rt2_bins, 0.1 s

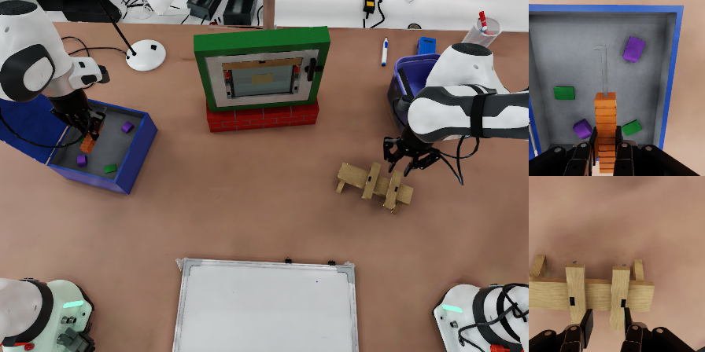R 353 -357 125, -28 5 -96, -29 -96 4, 38. L 425 462 162, -18 4 -98, -23 -97 0, 21. Camera 0 2 927, 38 0 -93, 1 -100 1

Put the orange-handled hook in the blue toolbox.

0 128 126 127 130 131 124 145 128 128 128 128 128 128 255
